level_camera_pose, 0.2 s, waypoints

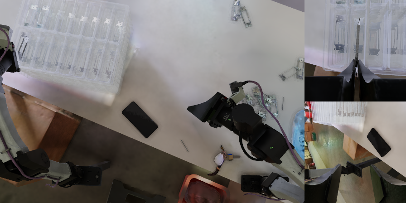R 145 833 123, -63 52 58, 58 81 -9, 54. L -474 852 321, 6 64 77, 98 10 -16, 4. Camera 1143, 0 98 18, 100 0 0
R536708281437552558558581491054 L381713330506564577598510484004

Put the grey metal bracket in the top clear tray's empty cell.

L381714331512564576598506479000
